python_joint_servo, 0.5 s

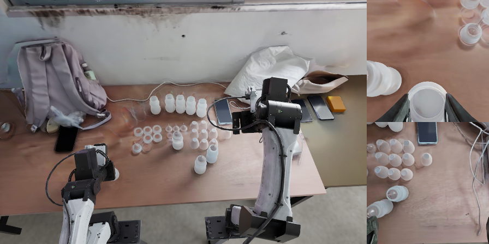R joints -13 76 99 -85 -5 -12, 267 -276 325, 48 -2 -88, 0 -100 2, 98. L joints 5 40 33 -44 0 1, 219 250 141, 62 5 -78, 8 -100 0, 32. Camera -116 -43 933, 55 -2 -83, -5 -100 -1
right.servo_j([-0.232, 1.319, 1.723, -1.480, -0.090, -0.209])
right.gripper.move(0.098)
left.servo_j([0.092, 0.701, 0.578, -0.774, 0.006, 0.015])
left.gripper.move(0.032)

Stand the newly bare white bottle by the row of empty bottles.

left.servo_j([0.095, 0.696, 0.608, -0.788, 0.010, 0.016])
left.gripper.move(0.027)
